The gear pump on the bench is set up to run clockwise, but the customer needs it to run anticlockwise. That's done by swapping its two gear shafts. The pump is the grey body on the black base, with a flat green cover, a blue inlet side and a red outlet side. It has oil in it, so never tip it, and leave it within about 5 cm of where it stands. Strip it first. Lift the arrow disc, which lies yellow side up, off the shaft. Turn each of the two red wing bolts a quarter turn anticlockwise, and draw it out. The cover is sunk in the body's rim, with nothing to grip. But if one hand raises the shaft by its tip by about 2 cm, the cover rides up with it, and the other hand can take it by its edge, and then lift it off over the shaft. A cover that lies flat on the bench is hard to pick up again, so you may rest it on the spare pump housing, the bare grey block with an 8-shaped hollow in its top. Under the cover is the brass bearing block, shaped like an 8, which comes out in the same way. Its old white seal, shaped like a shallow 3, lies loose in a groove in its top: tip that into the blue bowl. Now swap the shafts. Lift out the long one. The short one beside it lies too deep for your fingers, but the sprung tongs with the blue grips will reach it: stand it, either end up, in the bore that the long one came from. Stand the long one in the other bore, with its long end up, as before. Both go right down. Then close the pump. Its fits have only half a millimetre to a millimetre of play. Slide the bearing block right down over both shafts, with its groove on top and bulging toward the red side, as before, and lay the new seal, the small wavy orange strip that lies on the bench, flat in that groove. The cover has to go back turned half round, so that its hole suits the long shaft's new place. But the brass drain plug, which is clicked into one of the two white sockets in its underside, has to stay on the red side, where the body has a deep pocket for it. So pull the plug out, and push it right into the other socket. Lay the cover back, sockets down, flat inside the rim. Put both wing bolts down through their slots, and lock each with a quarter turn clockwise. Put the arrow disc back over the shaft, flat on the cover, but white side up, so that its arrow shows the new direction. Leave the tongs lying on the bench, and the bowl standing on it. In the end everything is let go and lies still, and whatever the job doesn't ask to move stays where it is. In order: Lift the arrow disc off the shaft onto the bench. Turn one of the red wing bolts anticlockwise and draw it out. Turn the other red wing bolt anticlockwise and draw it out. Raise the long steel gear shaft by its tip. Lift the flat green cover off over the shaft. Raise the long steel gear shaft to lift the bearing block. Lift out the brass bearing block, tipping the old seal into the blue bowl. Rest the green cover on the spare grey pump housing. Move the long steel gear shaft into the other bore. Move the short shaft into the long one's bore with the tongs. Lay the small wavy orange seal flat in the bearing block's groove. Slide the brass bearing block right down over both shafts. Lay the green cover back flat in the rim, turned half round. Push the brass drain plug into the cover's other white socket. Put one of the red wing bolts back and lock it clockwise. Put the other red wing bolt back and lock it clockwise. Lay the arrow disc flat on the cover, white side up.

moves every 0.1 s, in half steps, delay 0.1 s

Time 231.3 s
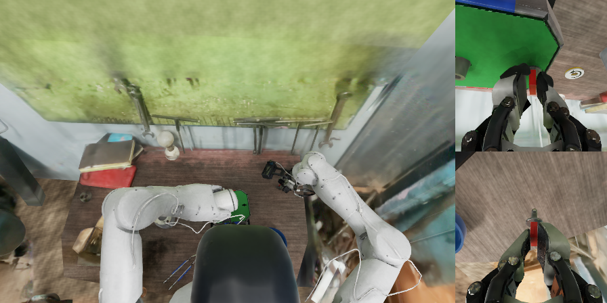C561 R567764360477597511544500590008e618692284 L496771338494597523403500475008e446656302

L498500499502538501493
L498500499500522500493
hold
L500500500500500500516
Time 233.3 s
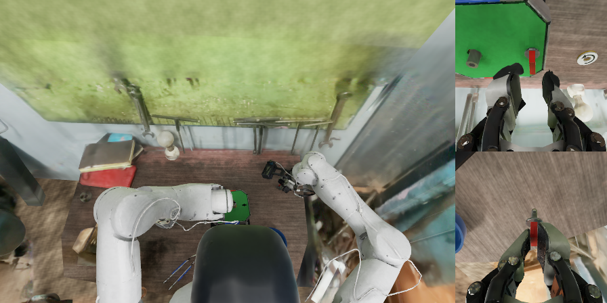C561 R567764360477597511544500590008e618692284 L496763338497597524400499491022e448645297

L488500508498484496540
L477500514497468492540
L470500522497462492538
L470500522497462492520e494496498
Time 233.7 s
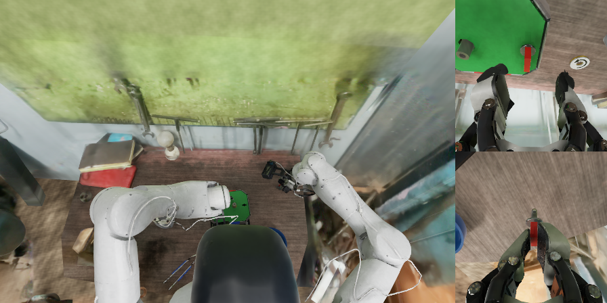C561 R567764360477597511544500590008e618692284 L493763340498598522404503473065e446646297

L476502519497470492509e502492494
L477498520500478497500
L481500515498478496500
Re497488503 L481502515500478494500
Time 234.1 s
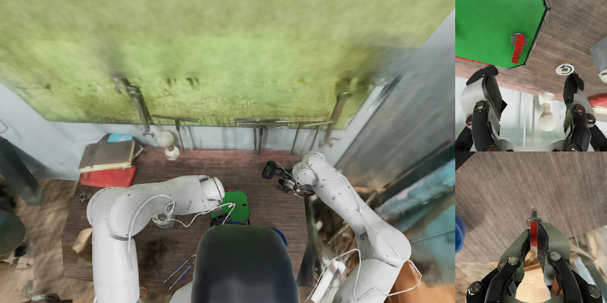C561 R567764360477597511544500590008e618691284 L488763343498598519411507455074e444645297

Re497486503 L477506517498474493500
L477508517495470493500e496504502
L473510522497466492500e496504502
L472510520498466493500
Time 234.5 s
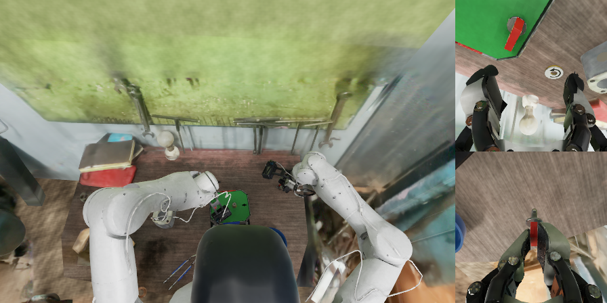C561 R567764360477597511544500590008e618690285 L484765346500599516423510437074e442647297

L469512520497464492500
L470514522497464492500
L469514523497462492500
L470516522497462492500
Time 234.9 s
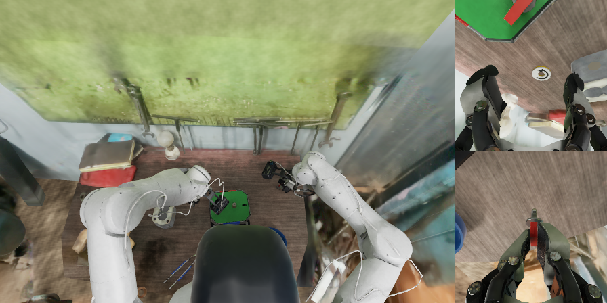C561 R567764360477597510544500590008e618690285 L478767349502599514443512419074e439649298

L469516520497464492500
L469518520497464492500
R474498488496490489493 L469518520497464492500
R446496477496480478493 L469518520495464490500
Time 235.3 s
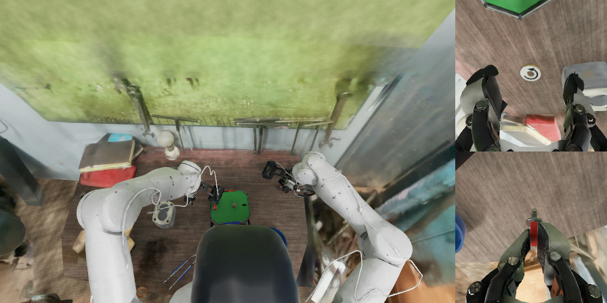C561 R566764359481598509542500591008e616689286 L472770353505599512467513406074e436652299

R451494483499482486493 L481512513497478495500
R456494483499482486493 L480512514498478496500
R452496476497480479493e457468531 L476516516497468492500
R455496482498484487493e465466525 L478512513498478496500
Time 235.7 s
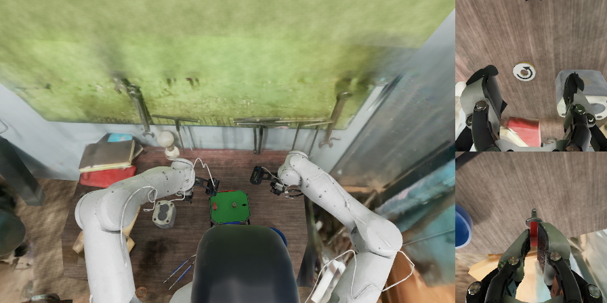C561 R554763354492600505529498596008e610687291 L468773356508599511488512401074e433656300

R464494484499484483493 L479514511498480496500
R453494478497480476493 L478516516497470492500e476526503
R452496482498482487493 L478512513498478496500e479522503
R456496483499484486493e449464522 L485514511498480496500
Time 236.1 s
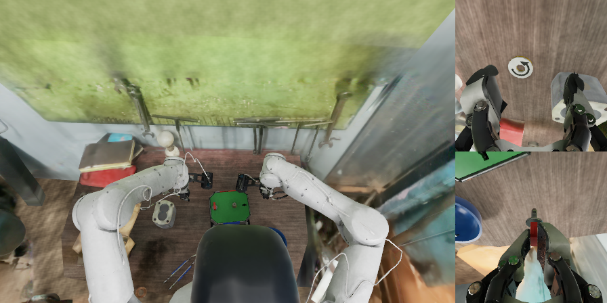C561 R546762351503600503517496598008e600681297 L463775358509599511503511401074e429659301

R450496478497480479493e428456527 L485516514497474492500
R459492486498484485493 L482512511497482495500
R465494488499484483493 L486512509498484496500
R453494480499480477493 L486514509498480496500
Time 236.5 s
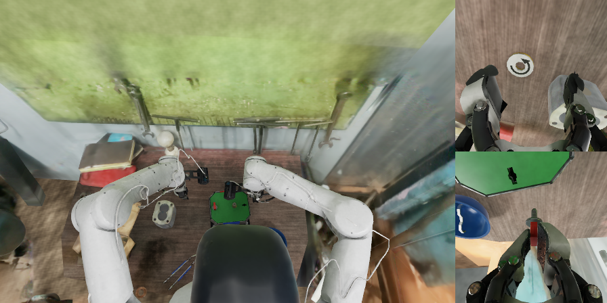C561 R538761347515599502506497600008e588676301 L461778360512599511518508402074e428662301

R455496482498484487493e433464510 L488510508498488499500
R462496485498486487493e431460506 L489510506498488496500
R468490491500484479493 L489512506498484496500
R458494484499484483493 L486510507498486499500
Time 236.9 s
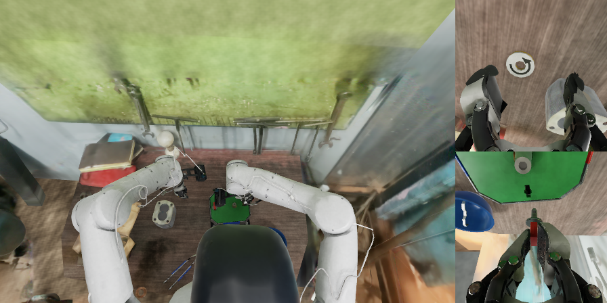C561 R528760343526596503493499600008e576671303 L459780361513599511529507404074e426665301

R483510493499492492493 L485516511498482496500
R498522499e471480496 L482520514498476493500
R503522500e473474495 L479522511497476495500
R506506505 L489512506498486496500
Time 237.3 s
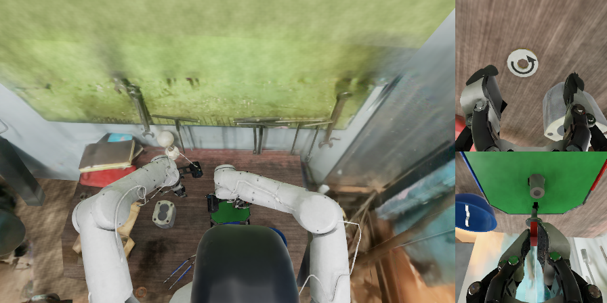C561 R525763342529596503490500599008e568669303 L456783363515598511542504409074e425668301

R505502504 L492510506498490496500e486518498
Re484476494 L491510508498488496500
Re478470491 L489512506498486496500
R506496505 L492510506500488497500
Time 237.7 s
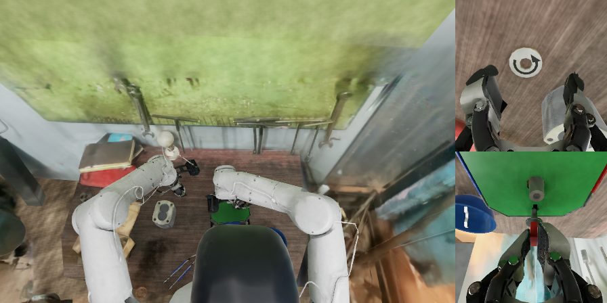C561 R525764342529596503490500599008e565667302 L454785364516598512549502413074e423671301

R504498501 L492510506498490499500
L490510505498490499500
Re481478491 L493508505500490497500
Re481478491 L496506502500494497500
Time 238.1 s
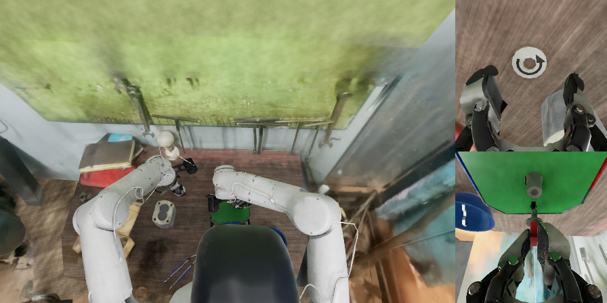C561 R525764342529596503490500600008e564665302 L453787365517598512555501417074e423673302

R505496504
hold
hold
hold
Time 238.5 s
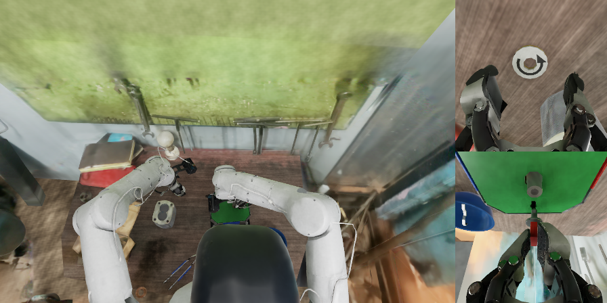C561 R526763342530595504490499599008e563663301 L452787365517598512556501417074e423673301

hold
hold
hold
hold
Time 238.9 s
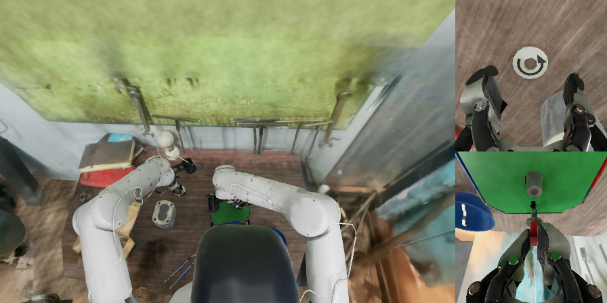C561 R526763342530595504490499599008e562663301 L452787365517598512556501417074e422674301

R498504499
R498510499497502500493
R500510500
R502506501
R500504500
R500506500
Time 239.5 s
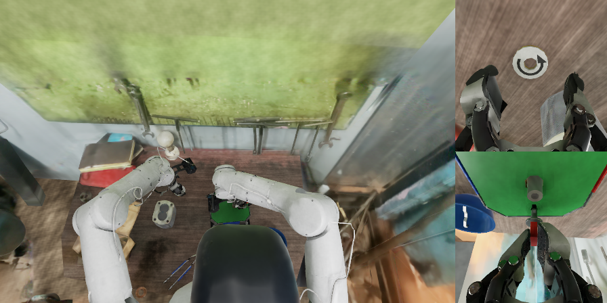C561 R526765342530595502490501600008e561664301 L452787365517598512556501417074e422674301

R502506501e487492497
R500506503e487492497
R499504502
R498504499
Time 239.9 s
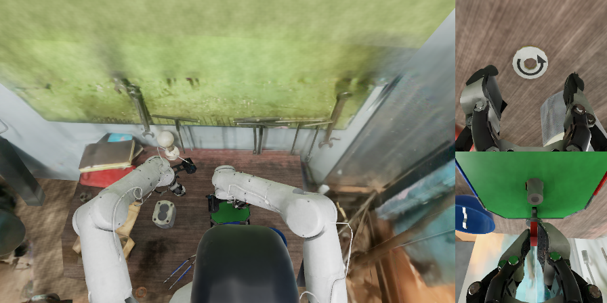C561 R526766342530595502490501600008e560663301 L452787365517598512556501417074e422674301

R501506498
R501508498
R501508498
R500508500
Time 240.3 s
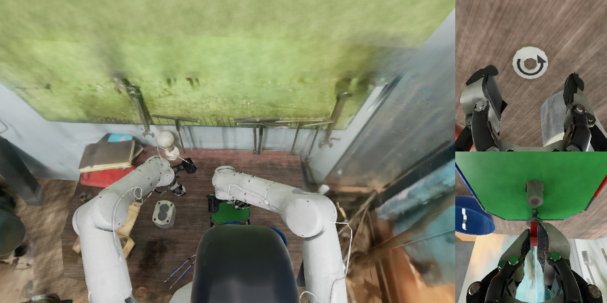C561 R526767342530595502490501600008e560664301 L452787365517598512556501417074e422674301

R500512500
R500516500
R498512499
R498512499
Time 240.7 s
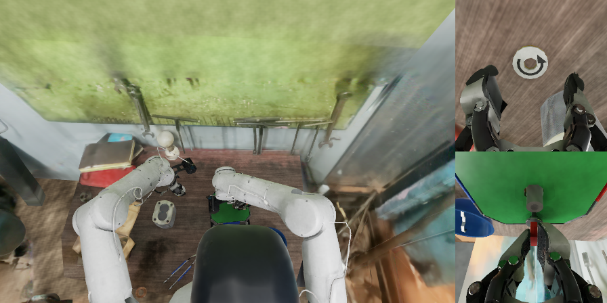C561 R526769342530595502490501600008e560665301 L452787365517598512556501417074e422674301

R498516499
R498512499
R498506499
R498504499
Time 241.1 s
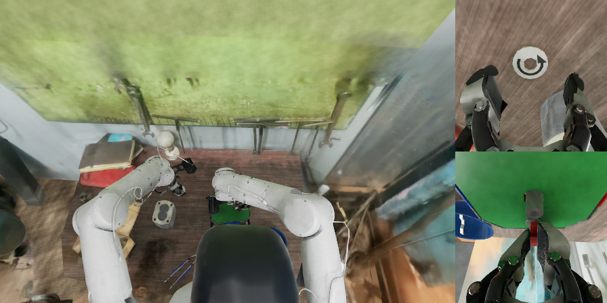C561 R526770342530595502493500600008e559667302 L452787365517598512556501417074e422674301

R498504499
R498504499
R498504499
R498504499
R498504499
R500504497
R498502499
hold
R498500499500516500493
R500500500500532500493
R499502502500538500493
R499502502500538500493
R499502502500538500493
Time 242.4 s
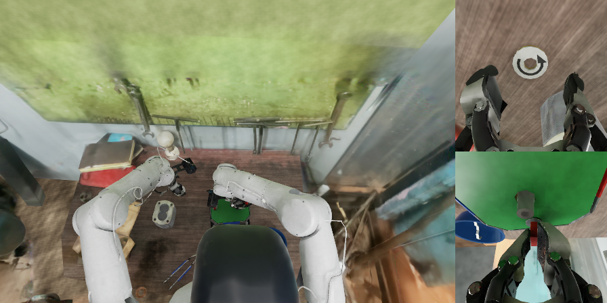C561 R526770342530595495517500599008e558669302 L452787365517598512556501417074e422674301

R499502502499538502493
R499502502499538502493
R499500502500538500493
R499500502500538500493e492508501
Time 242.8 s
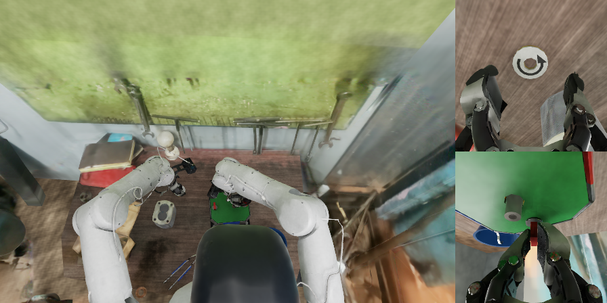C561 R526770343527595487544500590008e557672303 L452787365517598512556501417074e422674301

R499502502500538500493e493506499
R499500502500536500493
R499500502500536500493
R502502501499538502493
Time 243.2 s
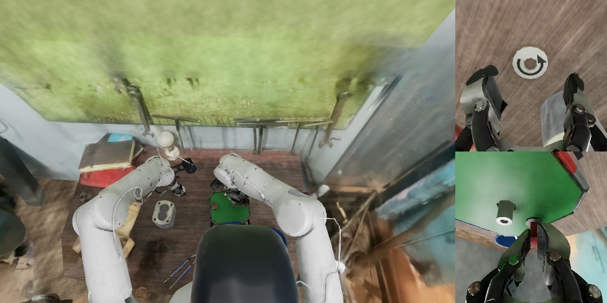C561 R526770343523595480567500574008e557674303 L452787365517598512556501417074e422674301

R502502501499540502493
R502500501499540502493 L499518502
R500500500500538503493 L499536502
R500502500502538501493 L498548499
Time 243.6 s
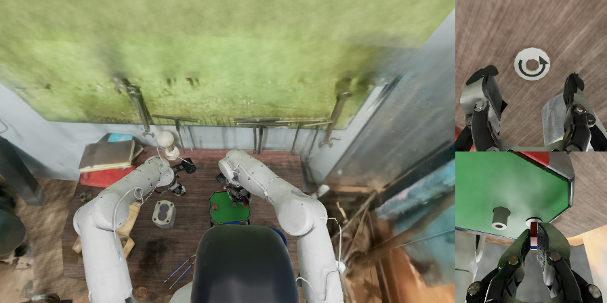C561 R527770343515595474586500552008e559676303 L452790366517598513556501417074e423676302

R502500501500538500493e506500500 L498550499
R502500501499538502493 L498538499
R502500501499536502493 L500528497
R502500501499538502493 L498514499
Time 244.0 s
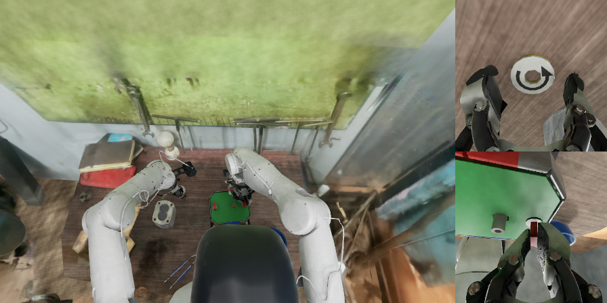C561 R527770343508595471596500526008e561676304 L452798366517598513556501417074e425682303

R502502501500538500493 L498506499
R500502500500522500493 L500500500500502500460
L501500498500502500460
L500502497499500502460
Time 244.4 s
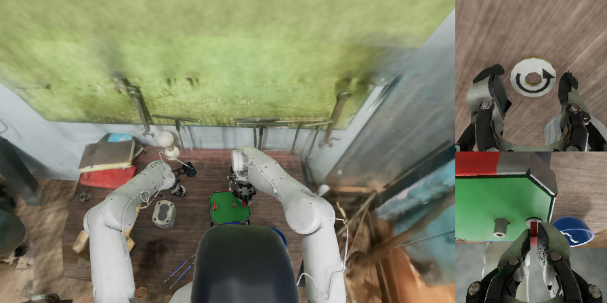C561 R527770343503595470600500510008e564676304 L452798366518598513556501417052e425683303

L498502499499500502460
L500500500500500500460
L501500498500500500460
R500500500502500501516
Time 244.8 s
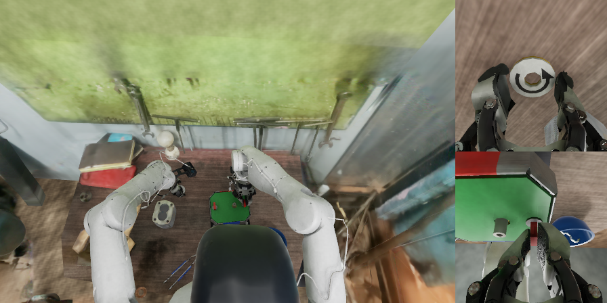C561 R527770343503595470600500510008e564676304 L452798366517598512556501417052e425683303

R500500500502500501516
R501500498499500502512
hold
hold
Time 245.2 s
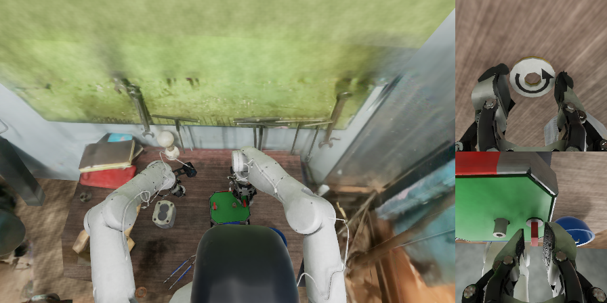C561 R527770343502595470600500510022e564676304 L452798366517598512556501417052e425682303

hold
hold
L499478502
L499460502
L499460507
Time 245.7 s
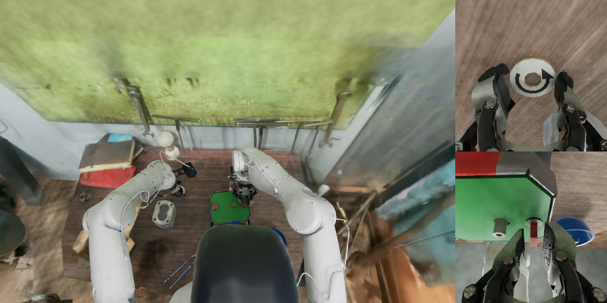C561 R527770343502595470600501510022e564675304 L452795365517598512556500417052e425681303

R500488500 L500480506
R500476500e493476496 L500494503
R500472503e491472495
R503478505 L500496503
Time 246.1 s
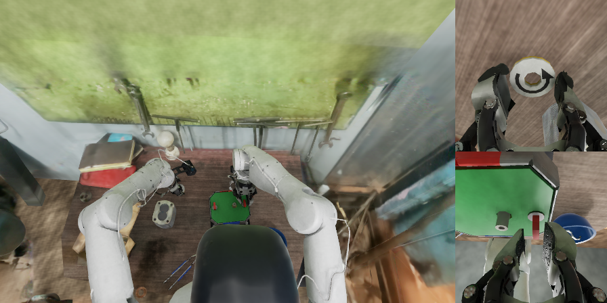C561 R527766343502595470600501509022e564673303 L452793365517598512556500417052e424678302

R502484501 L500496503
R500486500 L499498504
R500486500
R500486500
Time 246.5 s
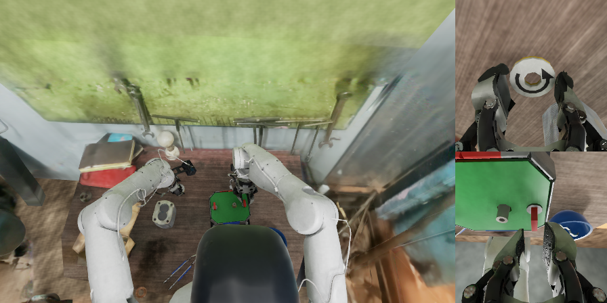C561 R527764343502595470600501510022e564671303 L451793366517598512556501417052e424678302

R500486500
R500490503
R500494503e490490496
Re490492496
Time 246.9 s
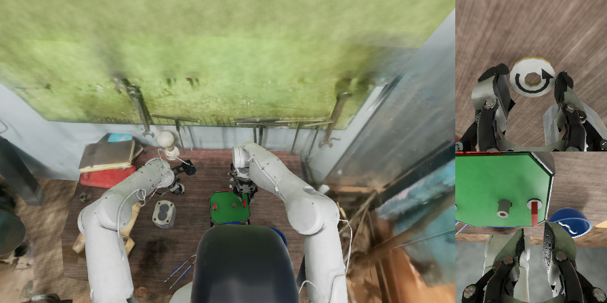C561 R527762343501595469600502509022e564669303 L451793366517598512556501417052e424678302

R505498504
hold
hold
hold
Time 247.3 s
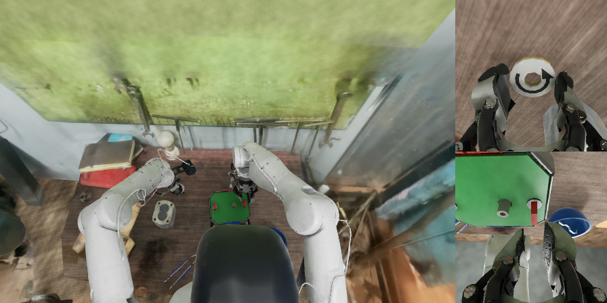C561 R527762343502595470600501510022e564668302 L452793366517598512556501417052e424677302

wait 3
R518488500506498500500 L515474495
R538478499510494501500 L532448488500504500490
R548470500510494504500 L539434489
R555474498513494503540 L539436489500504500490
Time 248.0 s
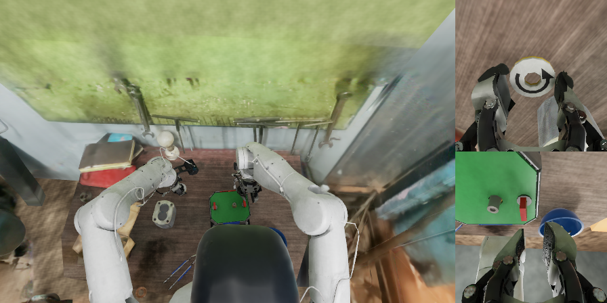C561 R533759343502597475599501513022e569662300 L456785364517598512555500416052e423672301

R561478498514492505540 L539436486
R562480496513492503540 L540438487501504498490
R564482497514492502525 L544444486501506498490
R565484496516492503513 L547448483502506501490
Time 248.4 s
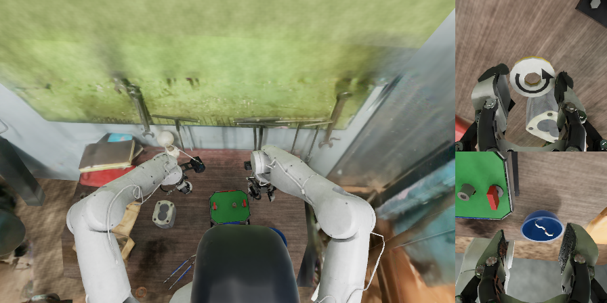C561 R545755343502599486598501520076e582654296 L464773361518598511552500415052e423663300

R565484496513492503500e572478467 L550448480502506501490e499474492
R564482497513492503500e573484466 L555452479500506500490e500480494
R558482498514492505500 L558458479498506499490
R559482496514492505500 L560460478500506500490
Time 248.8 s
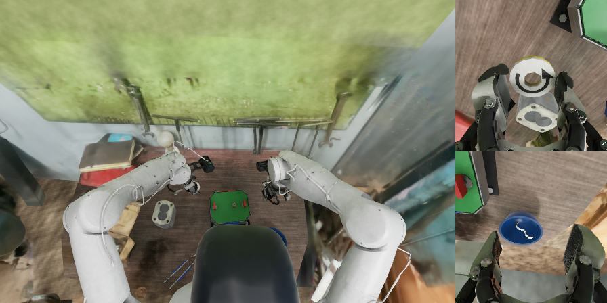C561 R558752343500600497597501526079e595649288 L475764357518598510549500413052e424658299

R562484496514492505500 L561464476502508501490
R565484496514492505500 L562468475502508501490
R562484496513492503500 L562470475500508500490
R537490498509496502500e542504470 L563476473500508500490
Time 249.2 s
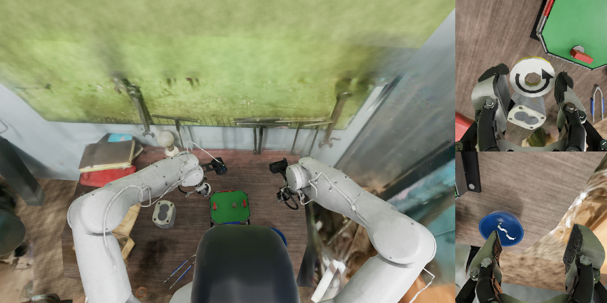C561 R571749342497600507594500533079e605646281 L487758352519598509545500411052e429655299

R511496499e521508489 L566480473500506500490
L565484472500508500490e524502506
L565496475502508501490e526512510
L569512470500508500490
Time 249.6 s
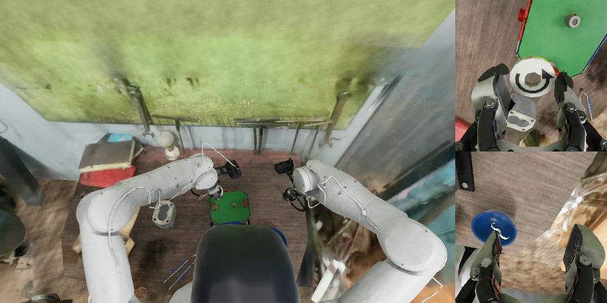C561 R573749342497600509594500533079e609647278 L502755347519598509540501408052e436655300

L560516471497508500490
L550522480
L540528485500502500490
L536528484500504500490
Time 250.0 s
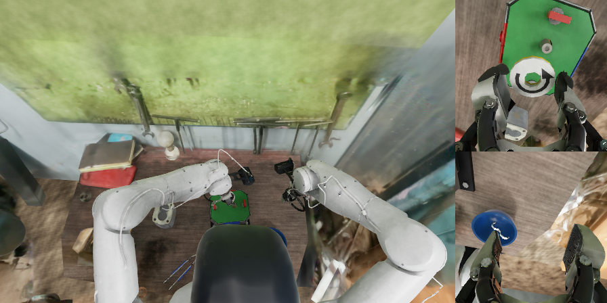C561 R573749342497600509594500533079e609647278 L511759343520598508537500407052e441657302

L527522487
L522518490
L517514493500502500490
L510514495
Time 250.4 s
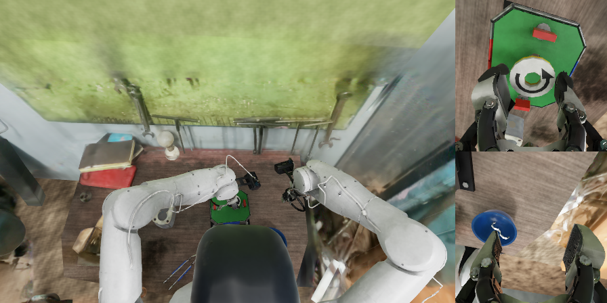C561 R573749342497600509594500533079e609647278 L516763341520598508536500407052e445660303

L504514498
L501514498
L498514499
L498516499
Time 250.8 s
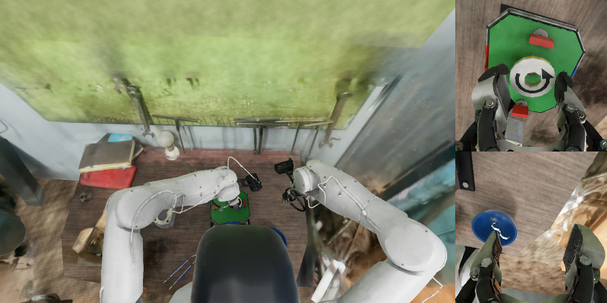C561 R573749342497600509594500533079e609647278 L516765341520598507535500406052e446661303

L497516500
L497512500
L497506500
hold
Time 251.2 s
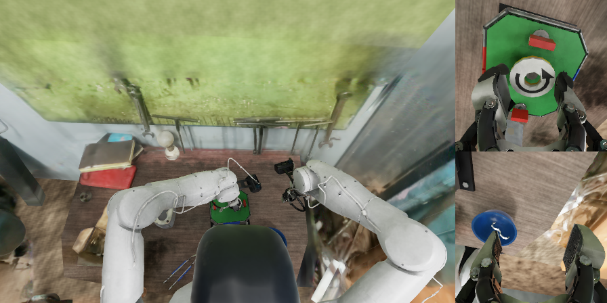C561 R573749342497600509594500533079e609647278 L516767341520598507535500406052e446663304

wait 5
L498506499
L498510499
L497510497
L498506499
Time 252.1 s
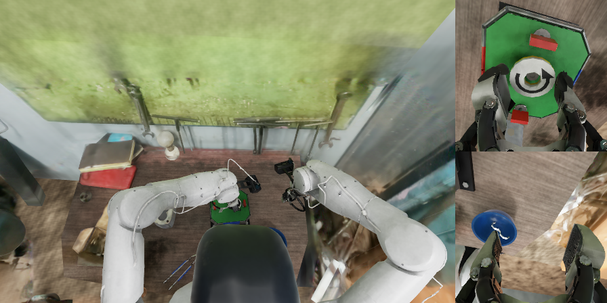C561 R573749342497600509594500533079e609647278 L516769341520598508535500407052e447663304

hold
L500502500
L500504500
L500506500
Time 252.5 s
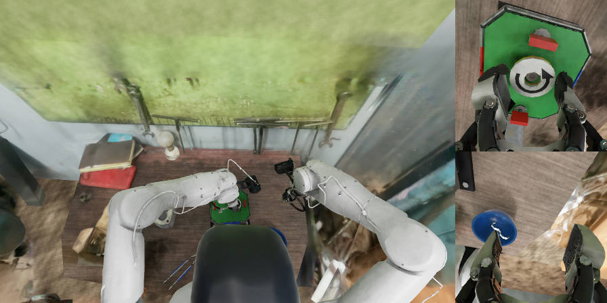C561 R573749342497600509594500533079e609647278 L516769341520598507535500406052e447663304

L500506500
L500504500
L498504499
hold
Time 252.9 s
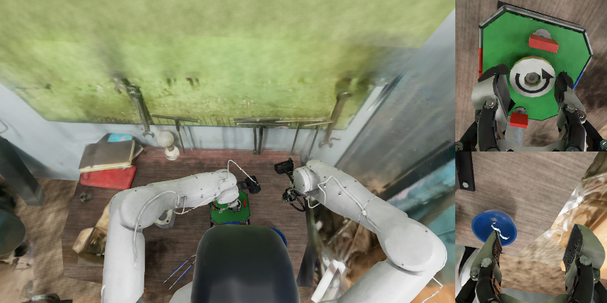C561 R573749342497600509594500533079e609647278 L516770341520598508536500407052e447664304

L501504498
L501506498
L500508500
L499510502
